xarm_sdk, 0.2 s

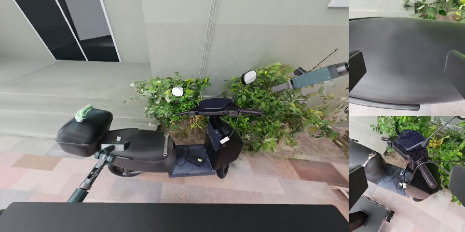R 566 -492 1366, 58 32 -75, 42 -90 -5, 80. L 590 401 860, 72 0 -69, -1 -100 0, 80. Base. Camera 108 -1 1624, 72 0 -70, 1 -100 1
right.set_servo_cartesian([566.1, -491.5, 1366.1, -176.1, -41.5, 22.5])
right.set_gripper_position(850)
left.set_servo_cartesian([590.3, 400.9, 860.0, -179.8, -46.0, -0.5])
left.set_gripper_position(850)
base.move(0.0, 0.0, 0.0)

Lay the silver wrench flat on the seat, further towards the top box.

right.set_servo_cartesian([566.2, -491.6, 1366.3, -176.2, -41.5, 22.5])
left.set_servo_cartesian([590.4, 400.8, 860.0, -179.8, -46.1, -0.5])
base.move(7.5, -6.5, 0.2)
